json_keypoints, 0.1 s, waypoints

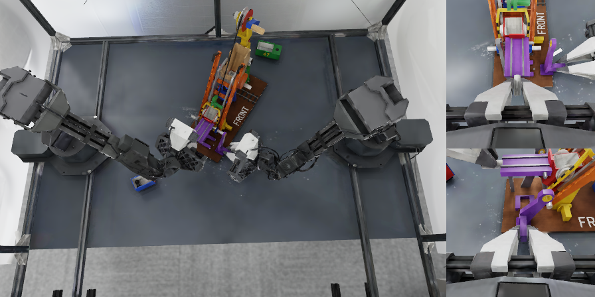R -36 -22 36, 45 74 -50, 85 -53 -2, 10. L -26 91 93, 59 -37 -72, -54 -84 -1, 11. Camera -319 -13 968, 30 1 -95, -2 -100 -1
{"right": {"points": [-90.7, -111.0, 95.3, -48.8, -14.4, 35.9, -23.6, -30.3, 35.4]}, "left": {"points": [-96.5, 134.7, 179.0, -34.2, 77.6, 92.4, -17.6, 103.7, 92.7]}}

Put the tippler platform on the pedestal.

{"right": {"points": [-90.6, -111.4, 94.8, -44.6, -17.4, 35.3, -27.6, -28.1, 34.9]}, "left": {"points": [-96.2, 134.1, 179.8, -31.9, 81.2, 92.8, -21.3, 98.2, 92.7]}}
